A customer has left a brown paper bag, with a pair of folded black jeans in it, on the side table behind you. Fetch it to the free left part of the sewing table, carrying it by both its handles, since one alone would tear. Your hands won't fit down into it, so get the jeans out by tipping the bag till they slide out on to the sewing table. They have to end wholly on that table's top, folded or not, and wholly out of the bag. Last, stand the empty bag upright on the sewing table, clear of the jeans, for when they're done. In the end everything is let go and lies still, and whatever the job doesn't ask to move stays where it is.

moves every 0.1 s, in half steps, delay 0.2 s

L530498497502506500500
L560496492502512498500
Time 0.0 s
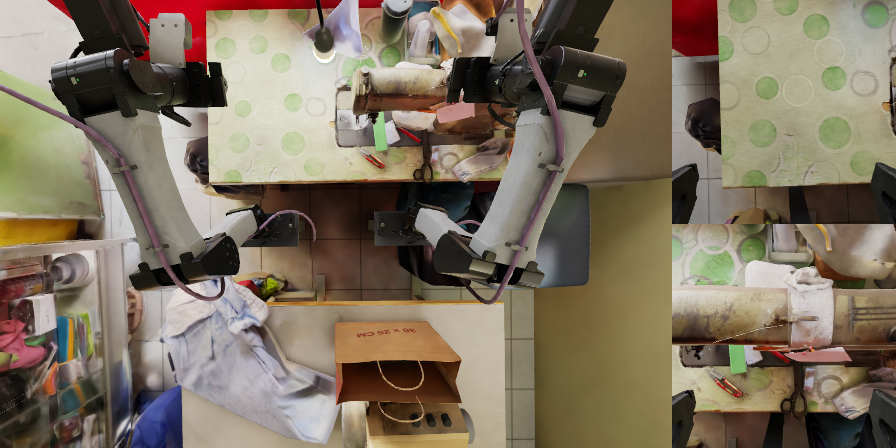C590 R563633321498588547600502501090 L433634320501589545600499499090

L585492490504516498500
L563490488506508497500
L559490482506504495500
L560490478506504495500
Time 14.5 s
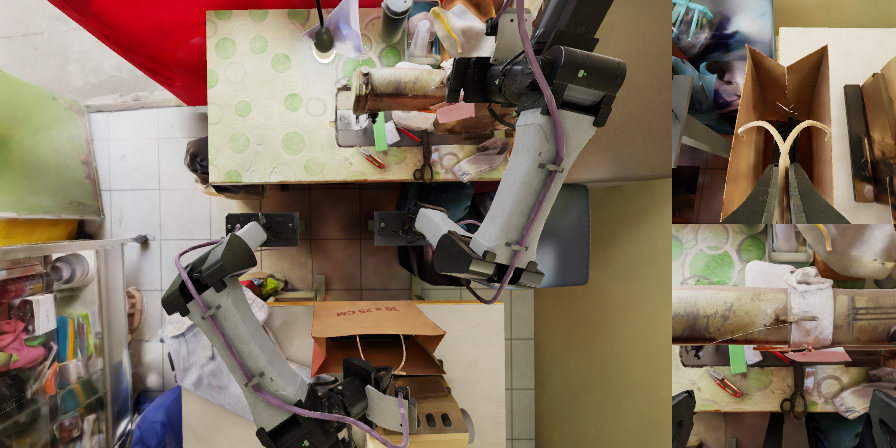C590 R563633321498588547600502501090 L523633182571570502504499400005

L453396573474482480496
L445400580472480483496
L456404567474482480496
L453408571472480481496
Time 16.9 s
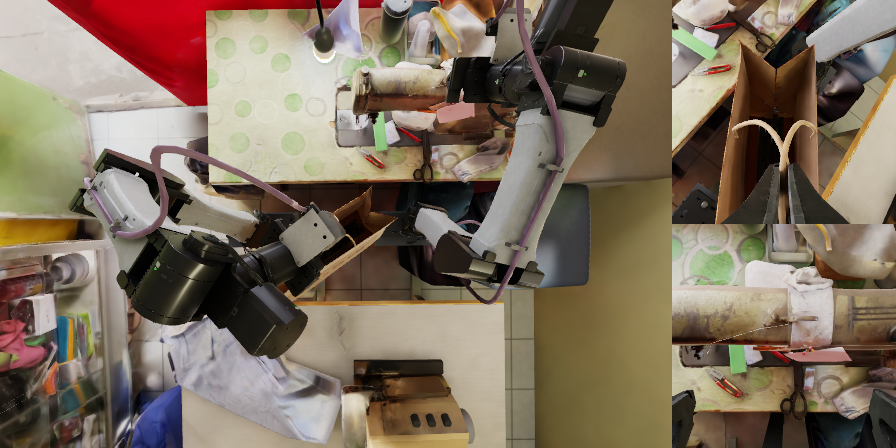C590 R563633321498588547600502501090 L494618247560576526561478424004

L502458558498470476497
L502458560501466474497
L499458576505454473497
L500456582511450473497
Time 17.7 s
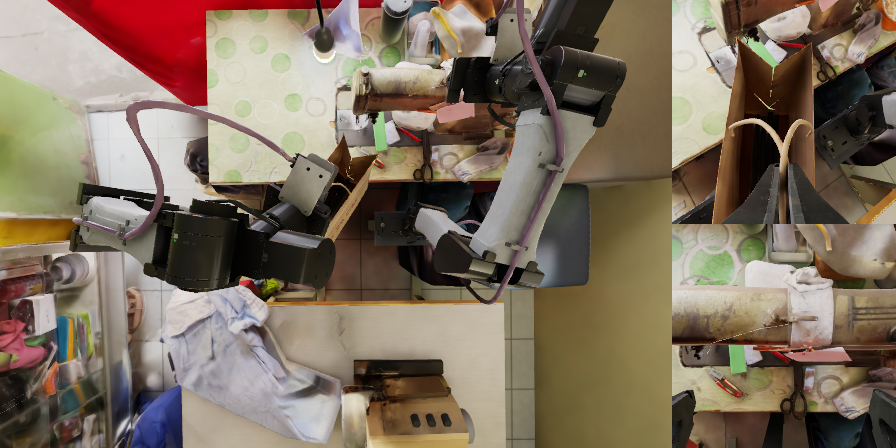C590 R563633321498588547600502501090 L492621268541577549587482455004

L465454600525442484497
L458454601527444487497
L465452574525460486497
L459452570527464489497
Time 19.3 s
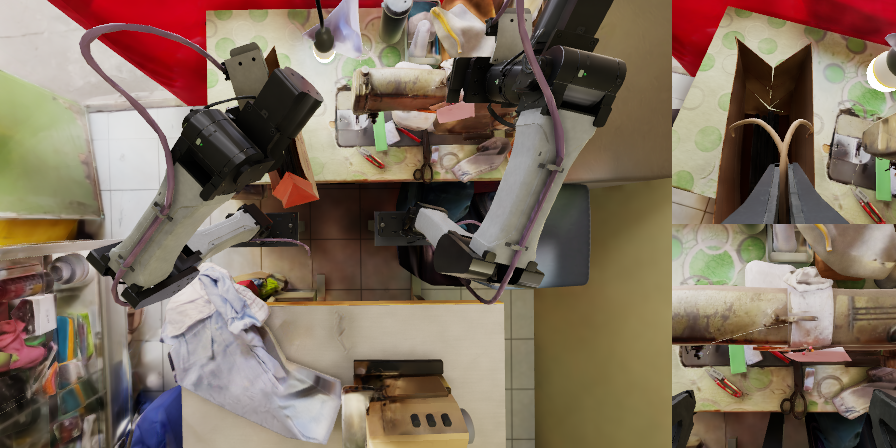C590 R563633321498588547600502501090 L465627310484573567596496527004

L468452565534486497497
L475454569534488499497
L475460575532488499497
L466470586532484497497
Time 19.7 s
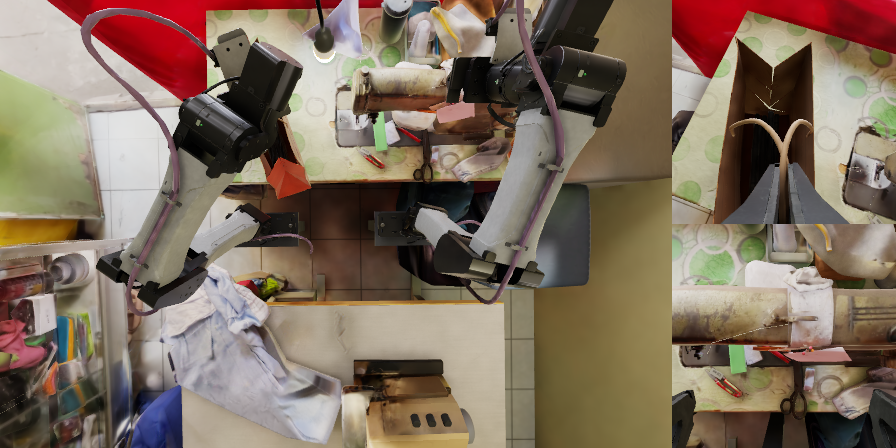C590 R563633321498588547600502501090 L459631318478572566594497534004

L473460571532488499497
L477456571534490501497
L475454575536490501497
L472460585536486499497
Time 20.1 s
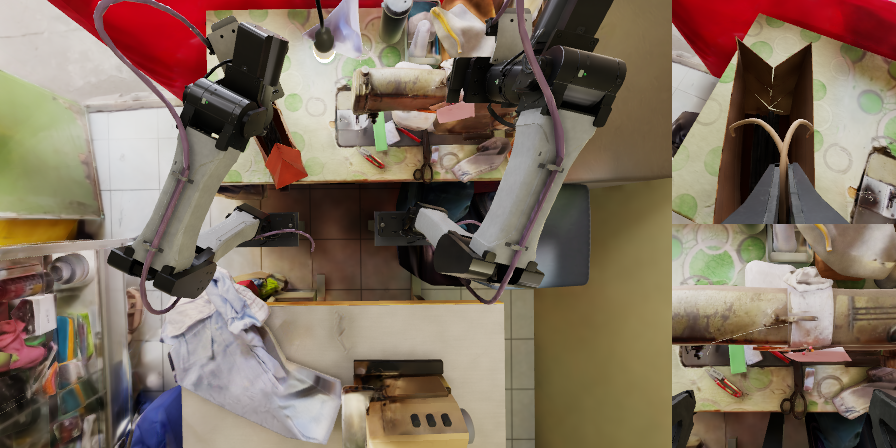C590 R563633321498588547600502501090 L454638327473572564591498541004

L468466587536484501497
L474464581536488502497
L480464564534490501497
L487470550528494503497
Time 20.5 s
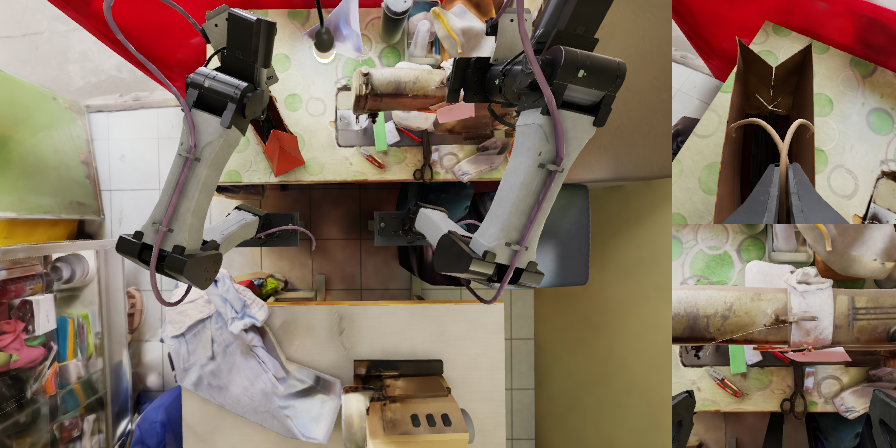C590 R563633321498588547600502501090 L449642336469570565589496546004

L490480541526494503497
L492488539524494502497
L493486533520494502497
L493490527516494502497
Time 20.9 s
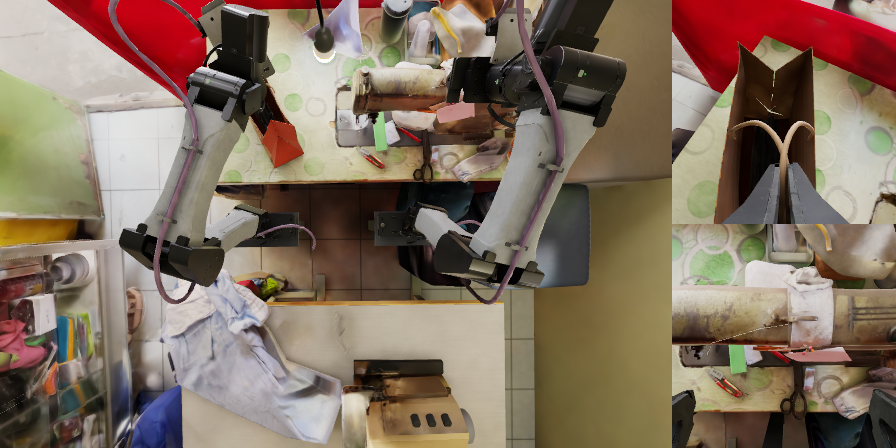C590 R563633321498588547600502501090 L447643340469566568588493546004

L494494523514494503497
L494498521512496503497
L494502519512496503497
L492506517511496505497
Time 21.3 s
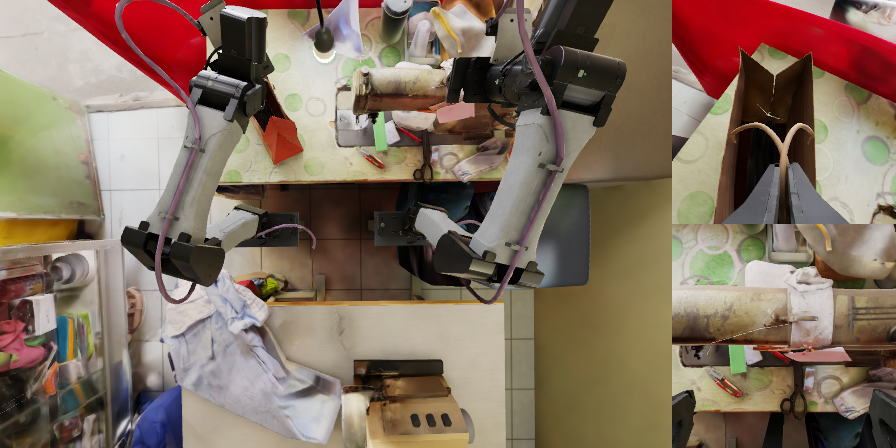C590 R563633321498588547600502501090 L447644342469564570588491547004

L491508515509496505497
L493504513507496505497
L493502511505496506497
L495500509503496506497
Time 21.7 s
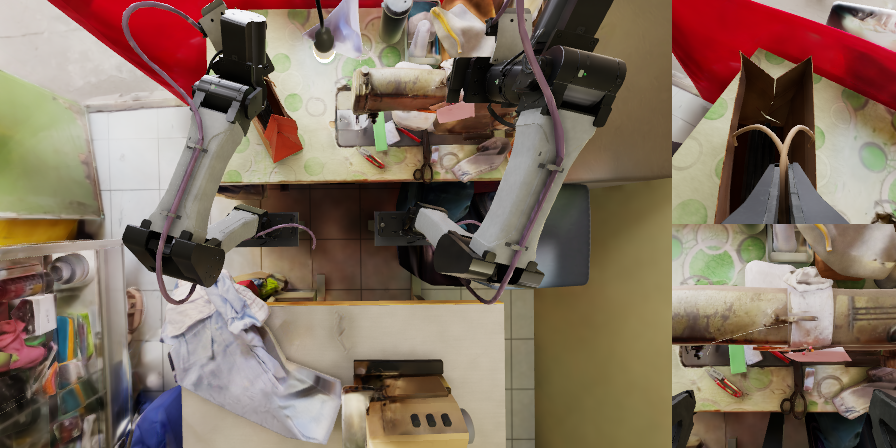C590 R563633321498588547600502501090 L447646344469562572588489546004

L495500507503496506497
L495498507503496506497
L495500507503496506497
L495500507503496506497
L494498505502496504497
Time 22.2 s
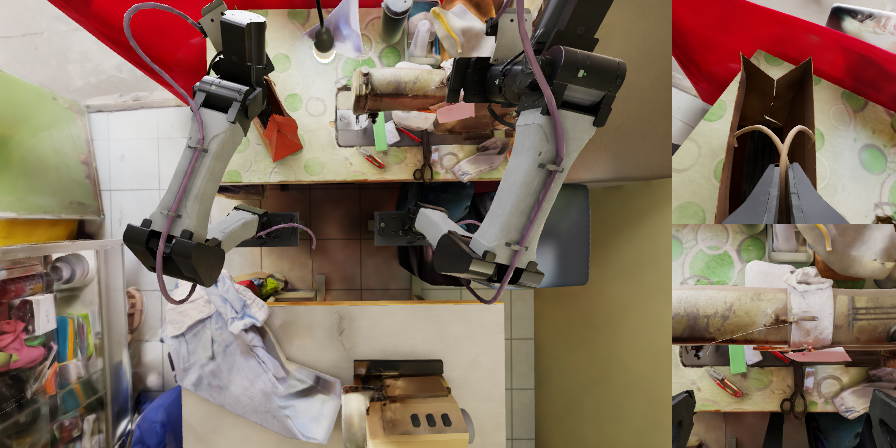C590 R563633321498588547600502501090 L447646344469561573588489546004

L494498501
L496498498
L496496498
L494496499
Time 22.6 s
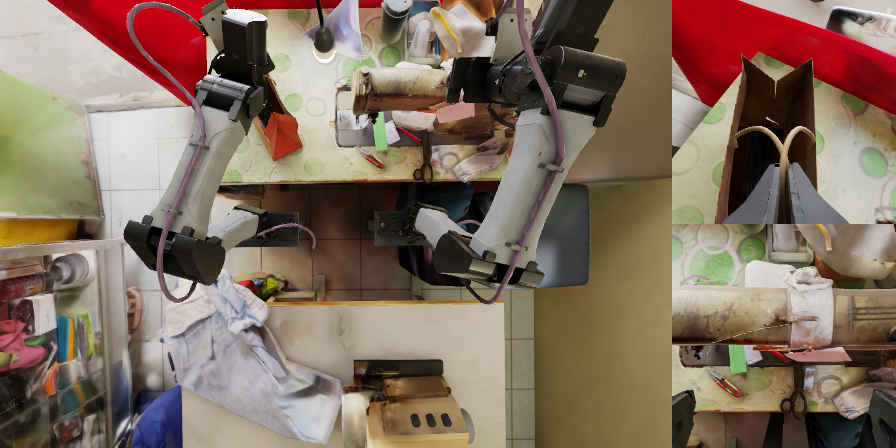C590 R563633321498588547600502501090 L446646345469561573588489547004

L496496498
L496498496
L496496496
L496496496500496504540
L496498496500496504540
L502494498500500500540
L508484497504504496538
L510482499503504494531
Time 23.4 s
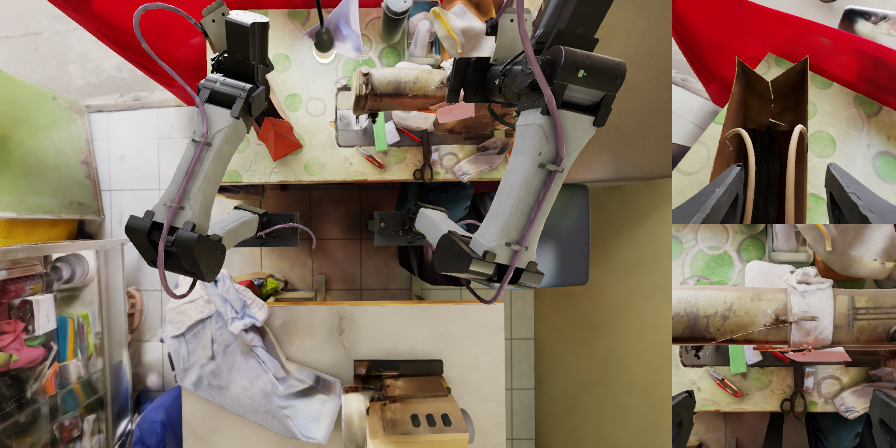C590 R563633321498588547600502501090 L444648345463561571586494550058

L510482499503504494513
L510482499503504494500
L508484499503504494500
L506484499504502496500
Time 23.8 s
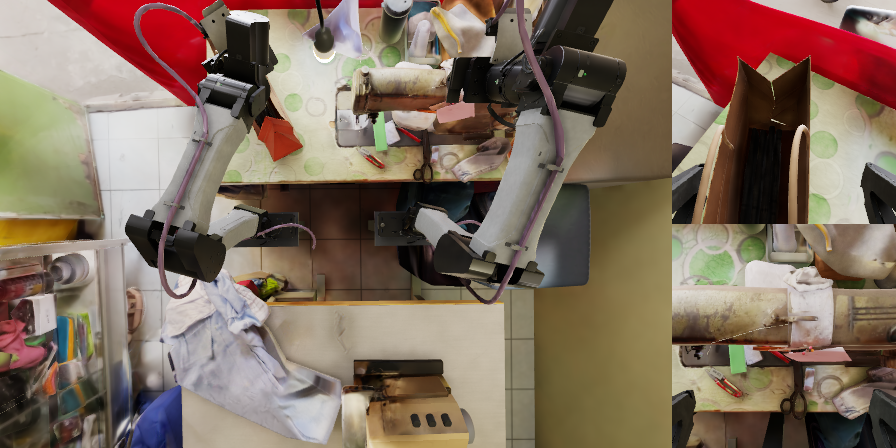C590 R563633321498588547600502501090 L445648345464561571587493550080

L512470479500502498500
L520458458
L522458454
R473506511502494498494 L504472453492500501500
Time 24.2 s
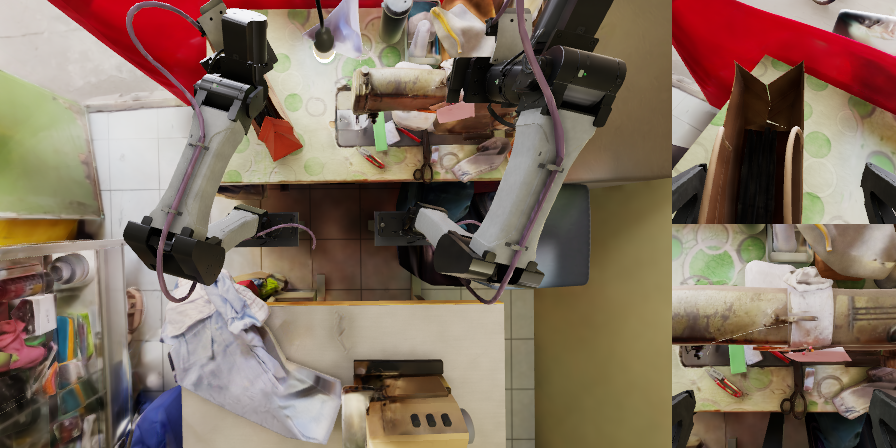C590 R563633321498588547600502501090 L447643343467560573588491547080

R444510522504488498494 L480494460484498506500
R425514531504484496500 L470506463479500508500
R421514532506486497494 L457520468473506507500
R425512531508490495494 L445526473470510505500
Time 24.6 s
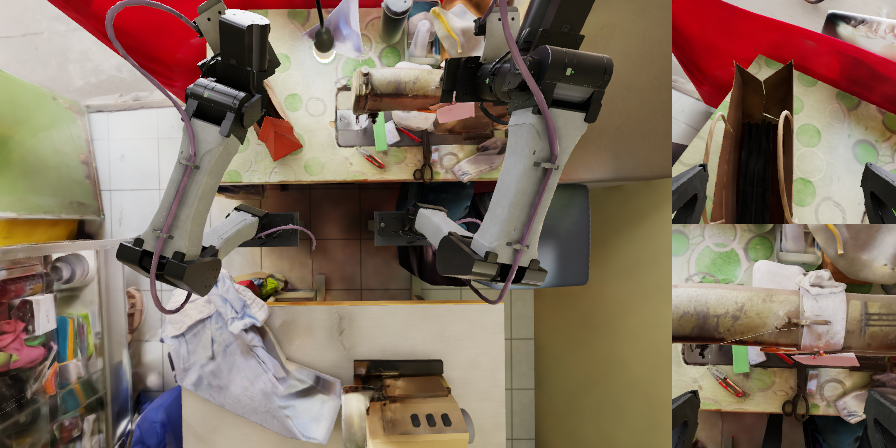C590 R554634324494588547599501511084 L447637337469563571589492546080

R425516531508492497500 L440532478468514505500
R422516528508492497493 L444536477468522503500
R422514524510494499493 L445536475468528501500
R422514522510494499500 L445536473470530499500
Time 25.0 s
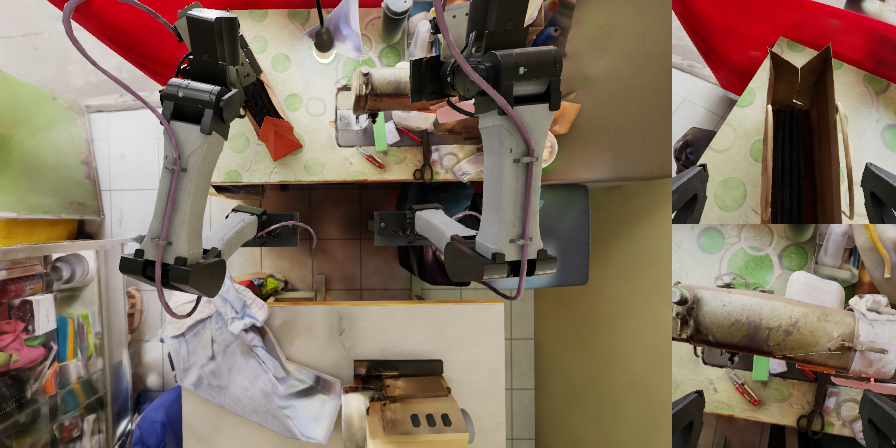C590 R541636326491587548598498521077 L437640333469571564589498545080

R421512516510494499494 L449532469473534495500
R421510512512494501494 L450530465477538492500
R418512508512494501500 L452526462481540490500
R420510502512494503493 L458524456485542489505
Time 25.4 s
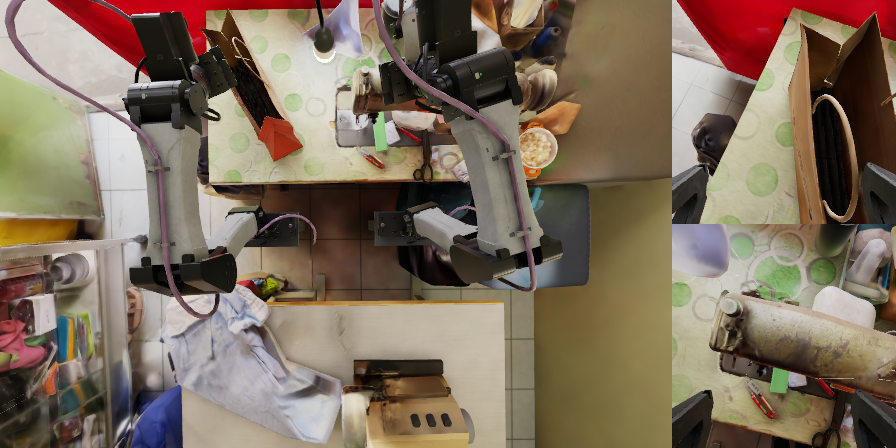C590 R525639327487585551595496531069 L423644328477579557593500536080

R420508500512494503494 L464518455493546489505
R419508498513494505500 L466510457501546488500
R419510492511494505493 L472500459509544489500
R418510486511496505493 L478492460517544490500
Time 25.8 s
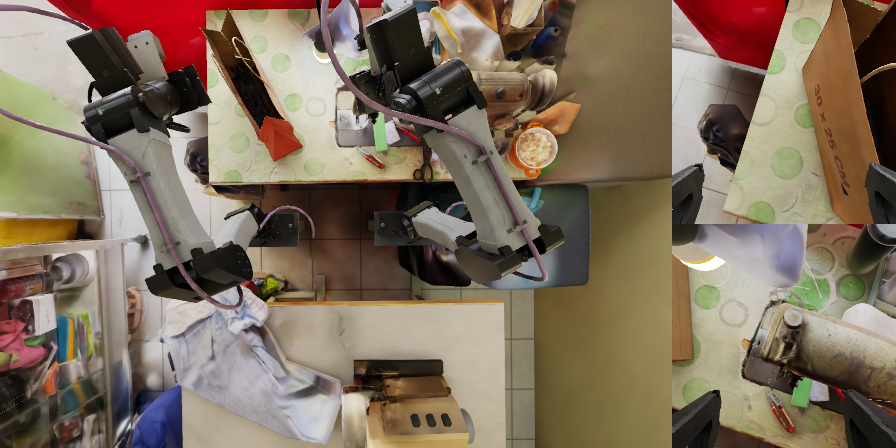C590 R511640324481583553592495539061 L411645320488582556597497525084

R420508484511496507500 L482486464521542492500
R423508477511496507494 L487478465528538495500
R425506475511496509494 L489472471530536499500
R425506471511496509500 L491468473532534501500
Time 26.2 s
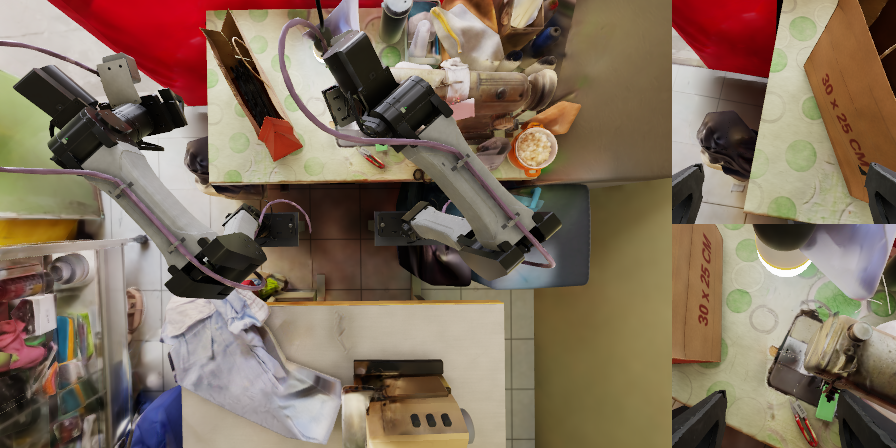C590 R499642319476580554589496545054 L404644313496578563599493515084

R425506469511496509494 L492464475535530505500
R426508465511496509494 L492462477537526506500
R430508467511496509500 L494462478537522506500
R427510473509498509495 L492458477539518510505
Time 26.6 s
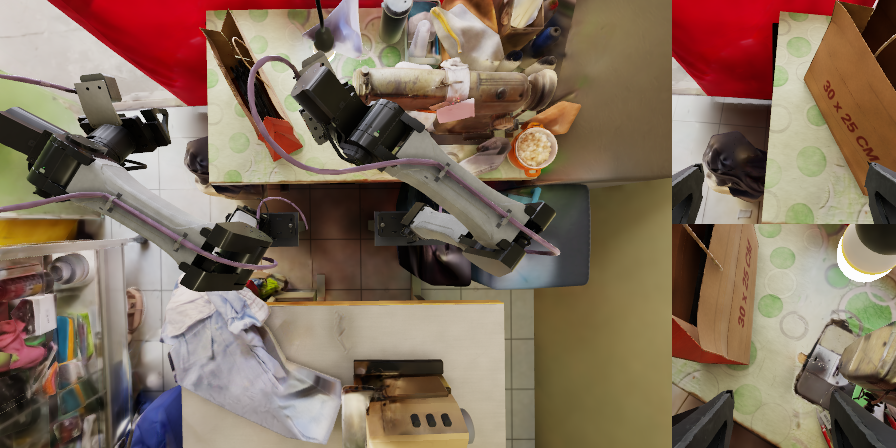C590 R485643311468577555585497553046 L399639306499567575600495505084

R422514481507502509495 L490452475540516514505
R429514489505504508500 L494456480536514515500
R426514507503508506500 L496454480536512517500
R424506521501512508500 L496454480536510517500
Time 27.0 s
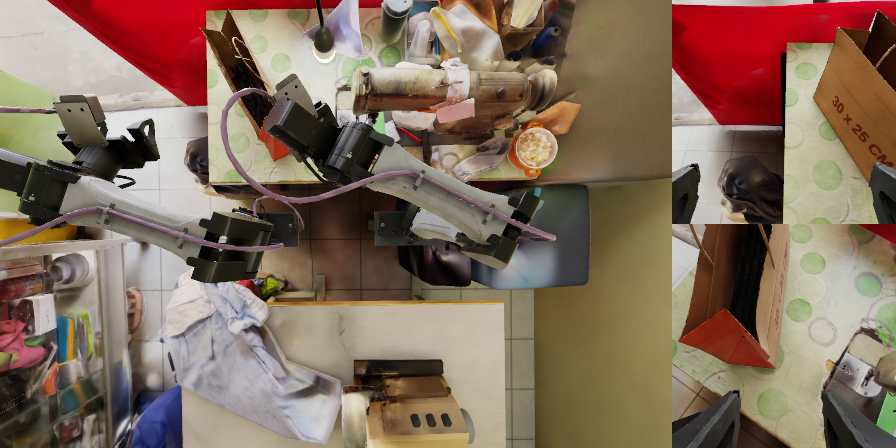C590 R475647306466577554582497557042 L394634301496556583600502504088

R421500532501514508500 L494456478536508517500
R442496524503512508500 L501468488527508509500
R454496521503510506500 L508478499520510504500
R462494518503510506500 L513488507514510499500
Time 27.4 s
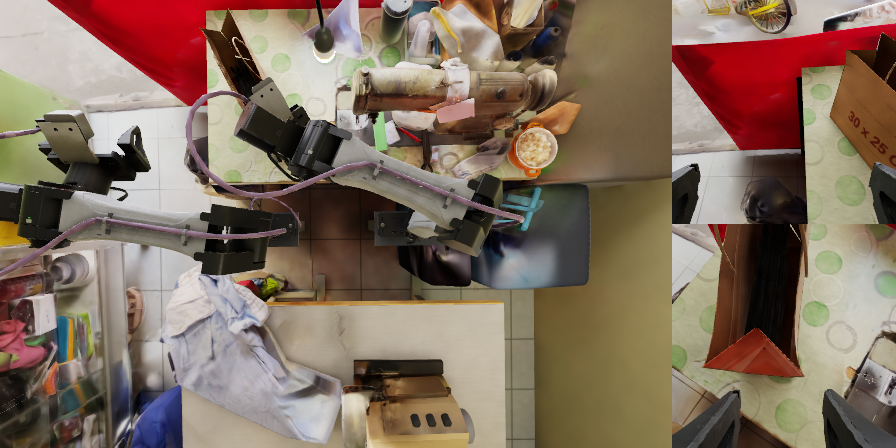C590 R464651308468578554584497554042 L391628296491544589599512504088

R458496520503510506500 L511492507510508497500
R464502518502508502500 L509494505510506495500
R469504515502508500500 L506494503507504493500
R475498512502506502500 L504496504507504493500
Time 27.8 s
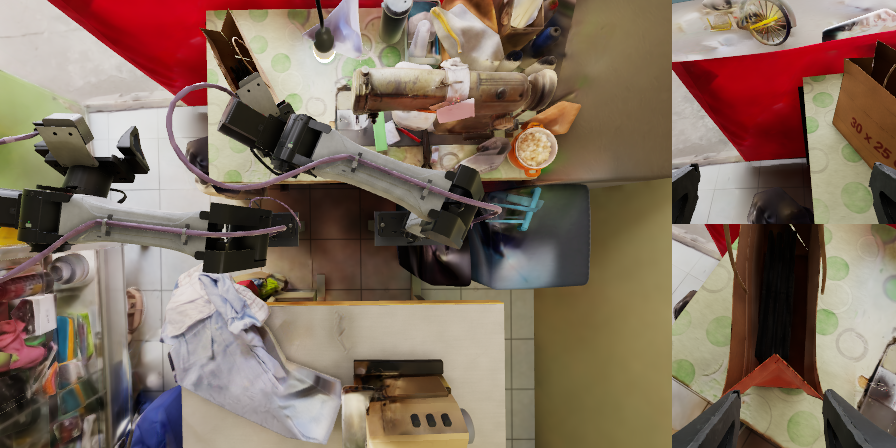C590 R459652311469578554586499551042 L393627297493541591599514502088

R479498510502506502500 L500500502504502496500
R481500510
R479500510500506500500
R481502510
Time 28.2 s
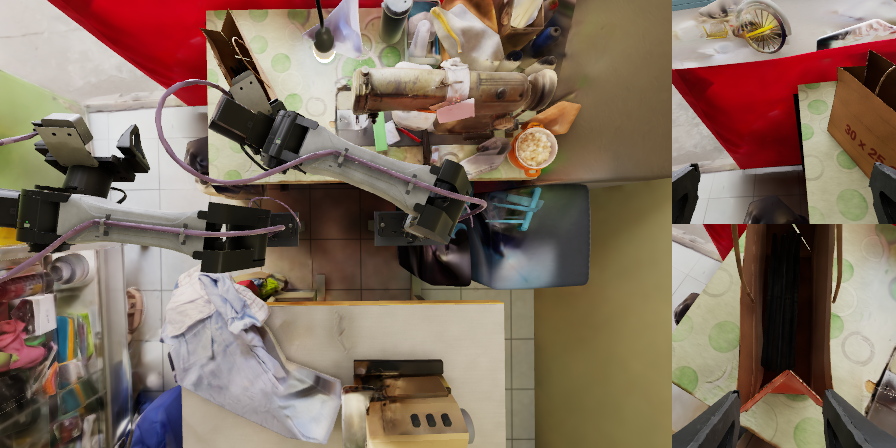C590 R456653312469578554586499551042 L393626297495539592599512500088

R487500507
R494498505
R496496504
R494496505
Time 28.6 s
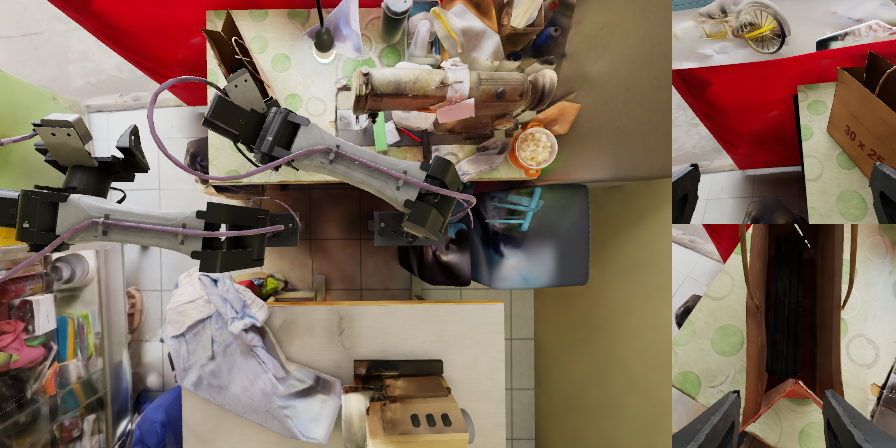C590 R454654313470578554587499550042 L393626297495539592599512500088

R496496504
R496498504
R496498502
hold
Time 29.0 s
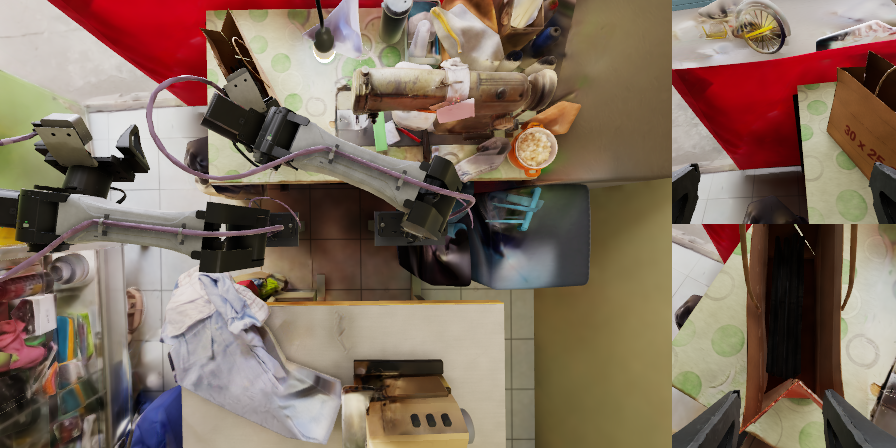C590 R454653313470578554587499549042 L393626297495539592599512500088

hold
hold
hold
hold
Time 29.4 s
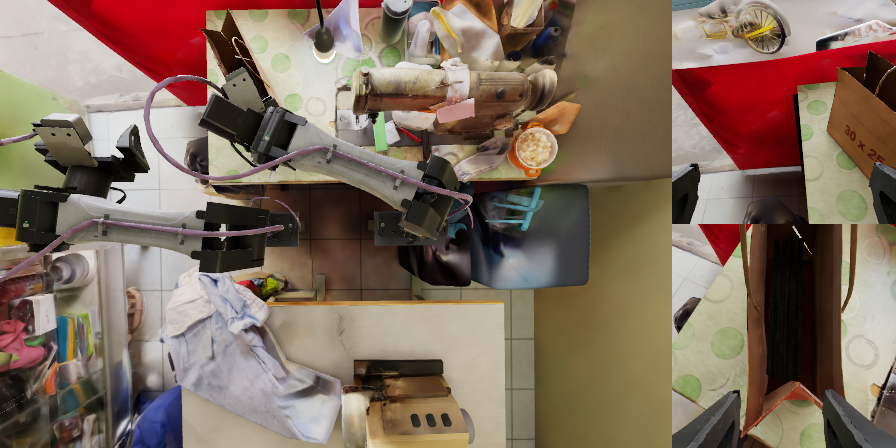C590 R454653313471578555587499548042 L393626297495539592599512500088

R481516508
R461534514500502500500
R448550521
R446552523
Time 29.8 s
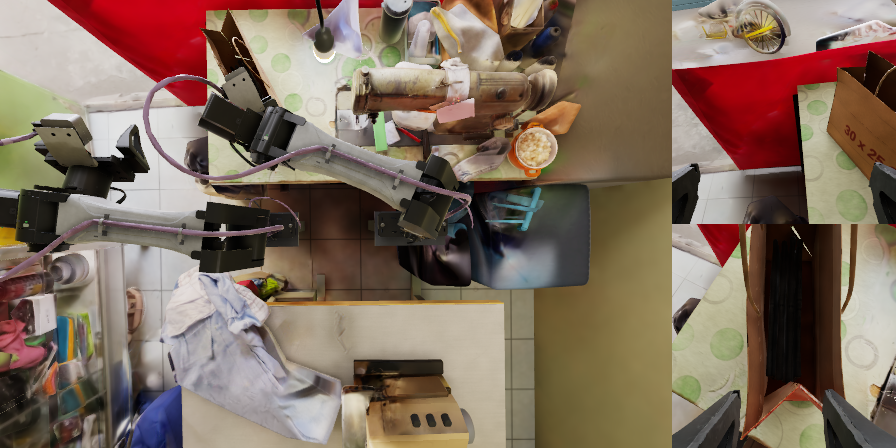C590 R452655314471578555588498548042 L393626297495539592599512500088

R462532518
R468516521503502508500
R472508523503502510500
R472512525503502508500
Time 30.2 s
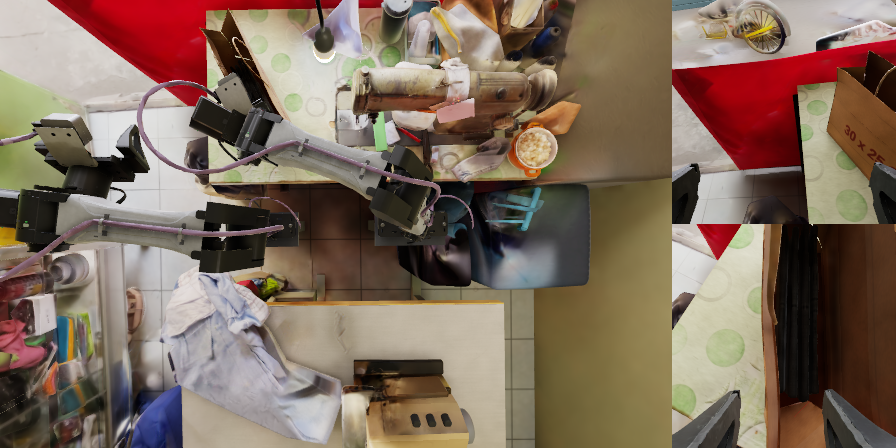C590 R446664316474580554588496548042 L393626297495539592599512500088

R480514522
R486516519
R490510517
R490508519
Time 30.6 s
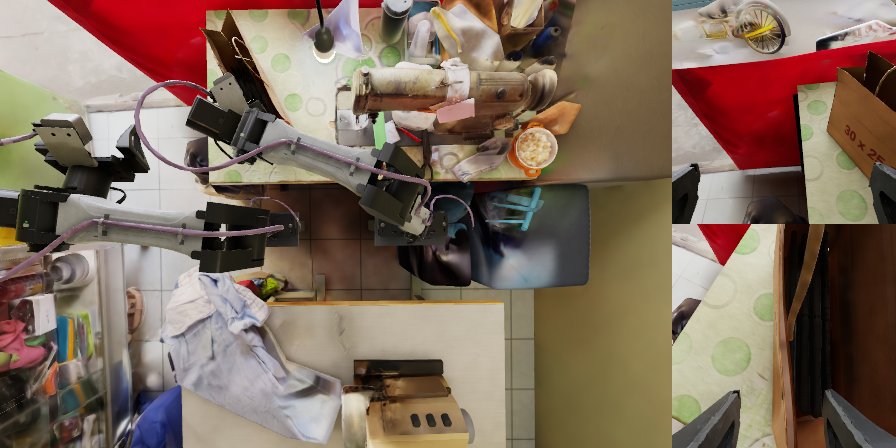C590 R443666317473579555588497548042 L393626297495539592599512500088

R490512521
R490516523
R490516523
R492510519
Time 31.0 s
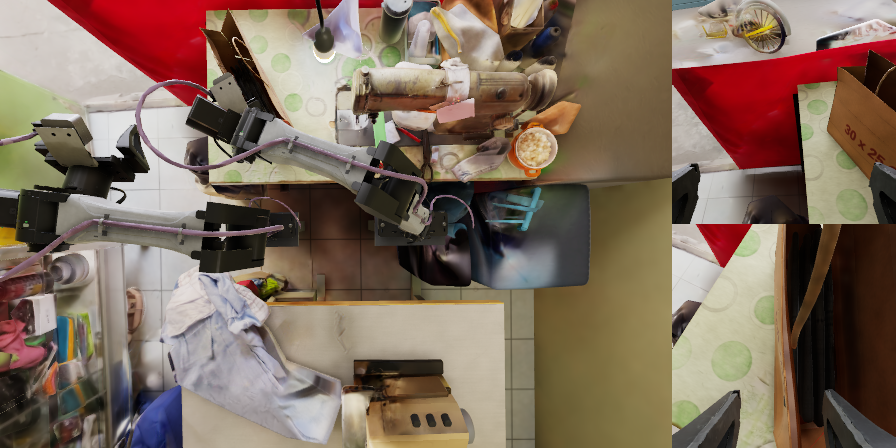C590 R442668319472579555588498547042 L393627297495539592599512501088

R495508513500498502460
R497506510500498502460
R497506508500498502481
R494506505
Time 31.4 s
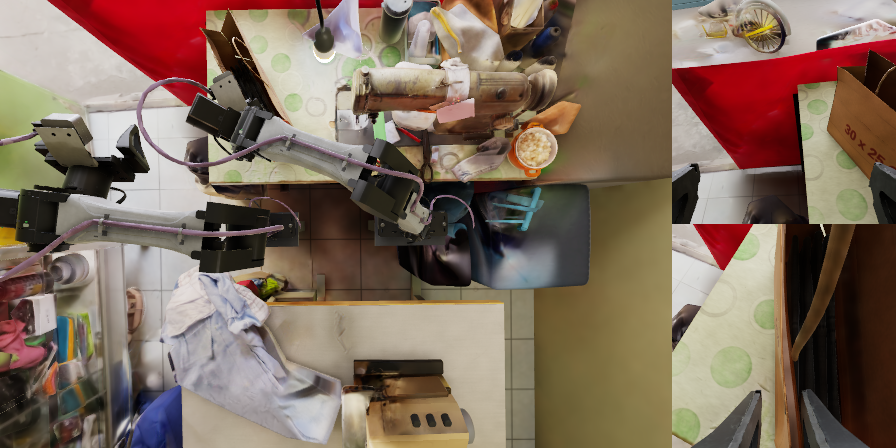C590 R441669321473578556589497546004 L393627297495539592599512501088

R495506507
R494506505
R494506505
R494506505
R496506504
R496506504
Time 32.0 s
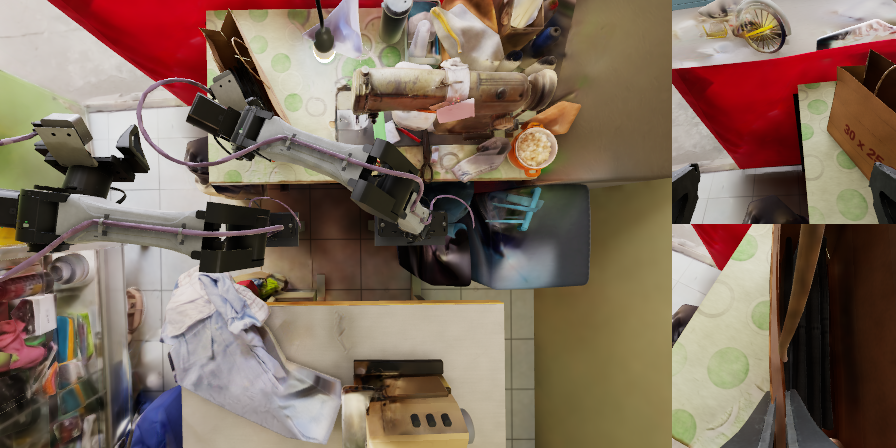C590 R441669321473578556588497547004 L393627297495539592599512501088

R498504504
R499504506
R498504504
R498504504
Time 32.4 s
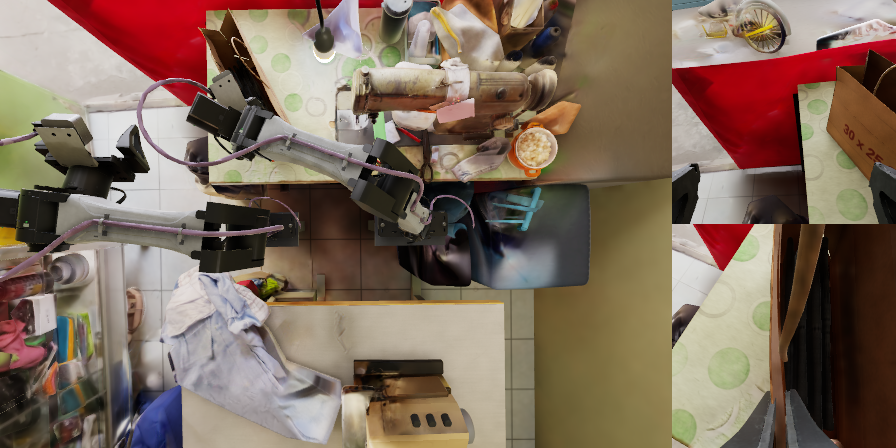C590 R441669321472578556588498548004 L393627297495539592599512501088

R498504504
R498504504
R498504504
R498504504
R498504504
R498504504
R498504504
R500478504
R500454502496502504497
R502434502489504511497
R504418498484504518497
R507410485477504528497
R506402475473504535497
R509392465468504541497
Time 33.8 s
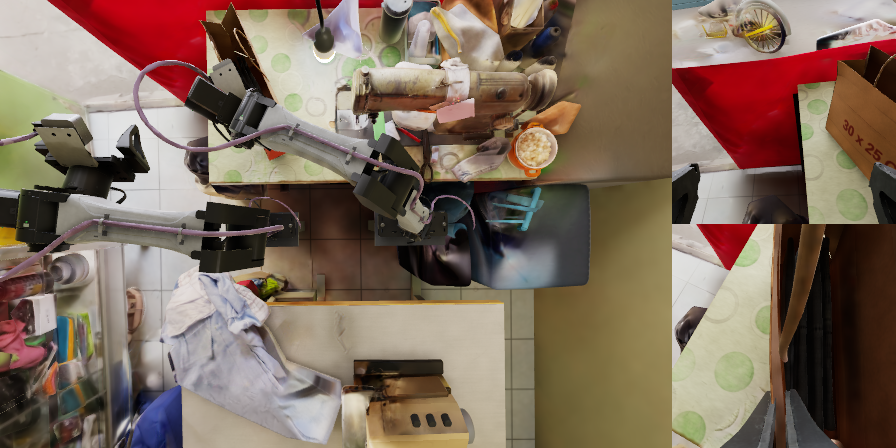C590 R442665325469580552589505545004 L393627297495539592599512501088

R510380457462504548497
R507378447461502550497
R505376443461502552497
R495386444463502554497
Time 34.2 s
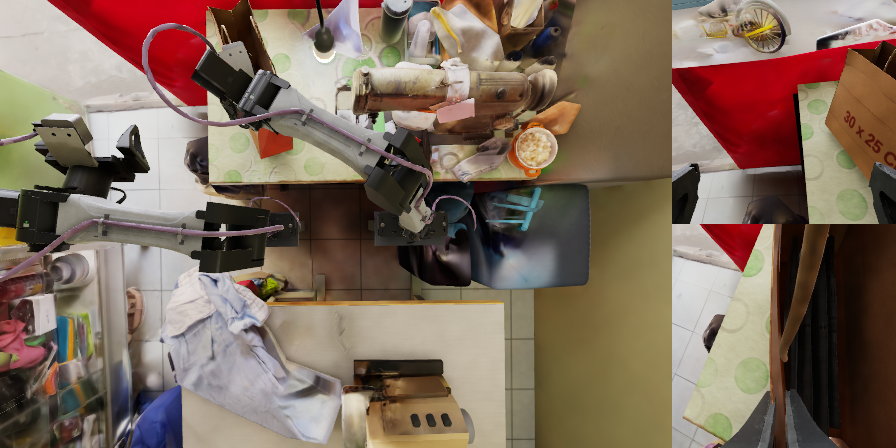C590 R445660328461581544590524535004 L393627297495539592599512501088

R487394453467506555497
R485406465471508557497
R479412472474510559497
R471414475474508561497
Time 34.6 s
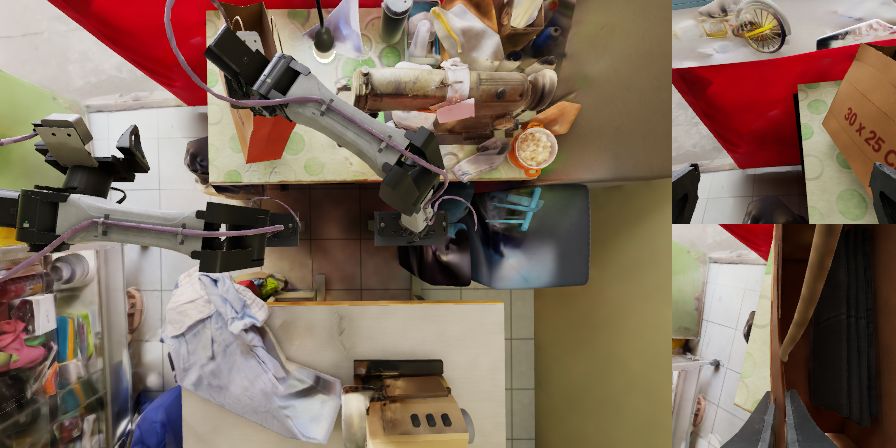C590 R447655329449578536586546520004 L393627297495539592599512501088

R463414475474506563497
R458416480478504564497
R456418484480506564497
R455426494486510562497
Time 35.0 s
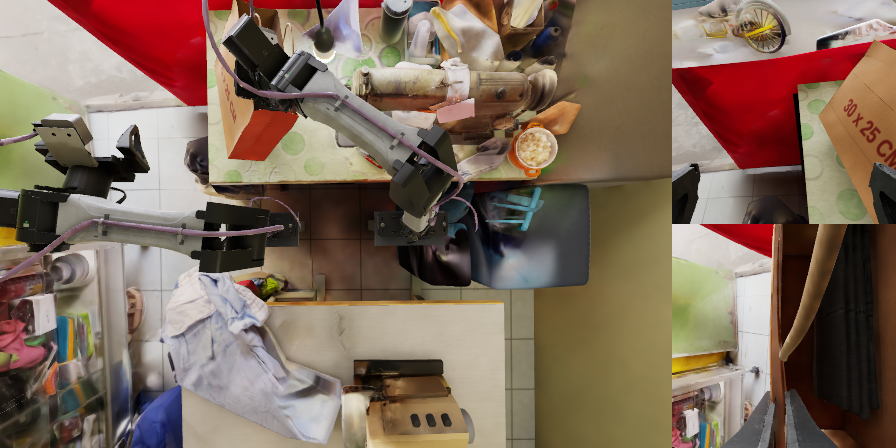C590 R447655331440573534579562506004 L393627297495539592599512501088

R454430502489516557497
R455434508495520555497
R457438516497524555497
R460440522501526554497
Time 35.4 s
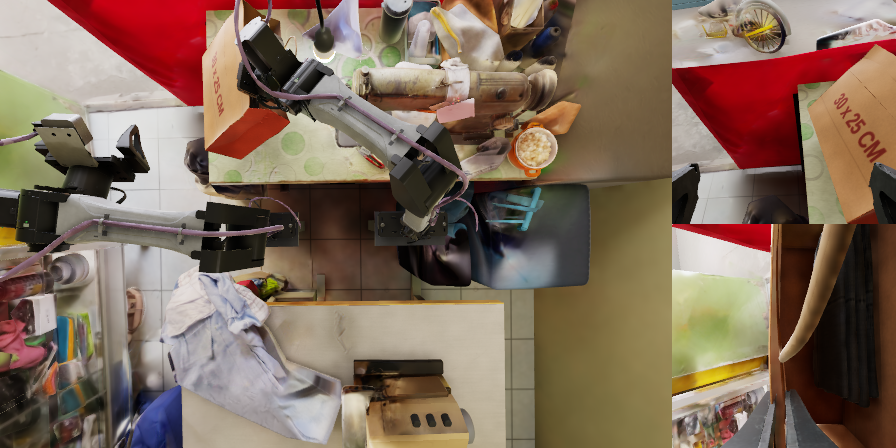C590 R444657334432564535566575492004 L393627297495539592599512501088

R463442528501528554497
R467442529503530554497
R469442533505530554497
R471442535507532554497
